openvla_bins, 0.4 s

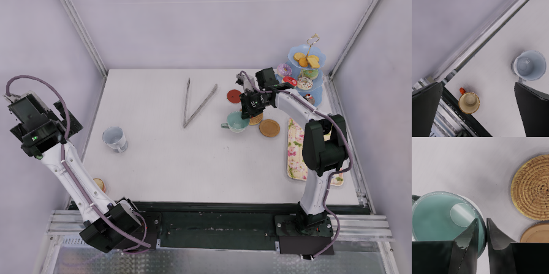R 157 -90 1014, -47 11 87, 76 -44 47, 6. L -457 -8 758, -54 -15 83, 70 -62 35, 86. Camera 941, -2 -50 -86

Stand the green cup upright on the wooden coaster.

208 109 137 128 128 130 0 128 128 128 128 128 128 255
